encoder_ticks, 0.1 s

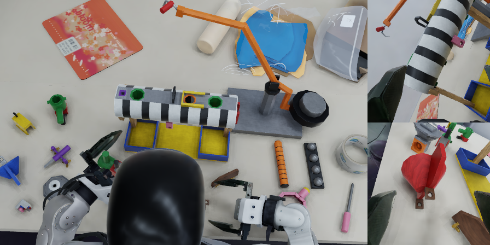R joints 6 -35 0 -6 12 -31 66, 179 -91 58, 25 93 -27, 91 -14 38, 78. L joints 10 30 12 -51 17 -6 -32, 239 89 191, 79 -62 1, -31 -41 -86, 81. Camera -101 -28 893, 50 1 -87, 3 -100 0
2111,1648,2050,1977,2187,1698,2800,78,2166,2390,2190,1471,2238,1975,1683,81

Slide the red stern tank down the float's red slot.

2092,1663,2088,1961,2125,1716,2787,79,2217,2405,2289,1530,2063,1896,1649,82
